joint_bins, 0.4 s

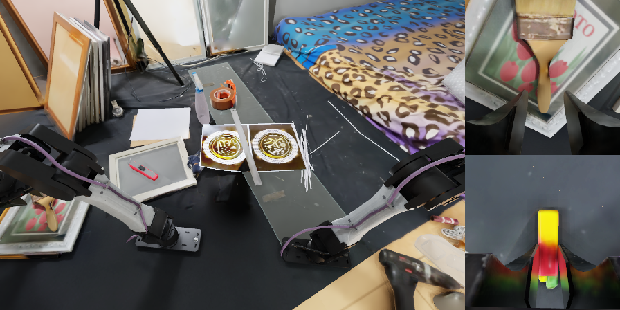R joints -63 110 59 3 -14 -15, 227 -615 19, 51 -47 -72, -68 -73 0, 21. L joints 88 112 98 -59 17 41, 46 648 124, 31 27 -91, 69 -73 2, 42. Camera -194 10 722, 61 6 -79, 10 -100 0

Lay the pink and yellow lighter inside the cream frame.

129 108 141 94 127 127 2 128 128 128 128 128 128 122
